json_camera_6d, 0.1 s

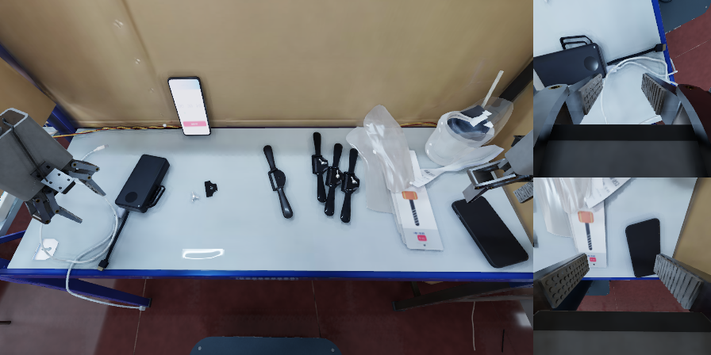R 407 36 467, 3 54 84, 100 0 -3, 81. L -350 51 502, 7 54 84, -42 78 -47, 54. Camera 545, -2 -51 -86
{"right": {"position": [0.407, 0.036, 0.467], "rotation": [0.015, -0.840, 0.542, 0.999, -0.002, -0.032], "gripper": 0.081}, "left": {"position": [-0.350, 0.051, 0.502], "rotation": [0.906, 0.320, -0.278, -0.419, 0.778, -0.468], "gripper": 0.054}}

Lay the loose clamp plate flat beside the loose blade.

{"right": {"position": [0.407, 0.036, 0.467], "rotation": [0.015, -0.840, 0.542, 0.999, -0.003, -0.032], "gripper": 0.081}, "left": {"position": [-0.275, 0.037, 0.530], "rotation": [0.760, 0.517, -0.394, -0.647, 0.660, -0.382], "gripper": 0.056}}
